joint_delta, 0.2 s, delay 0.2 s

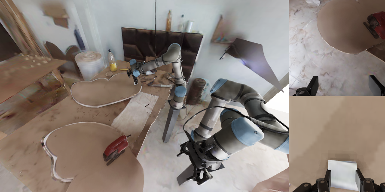R joints -122 -111 -102 -60 87 -40, 412 -729 87, -4 -3 -100, 14 -99 2, 45. L joints -45 -54 -110 -85 71 41, 379 371 430, 49 0 -87, 0 -100 0, 88. Camera 580 462 1005, -17 -69 -70, -97 23 0

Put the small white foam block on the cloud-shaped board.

R500496494509500500531
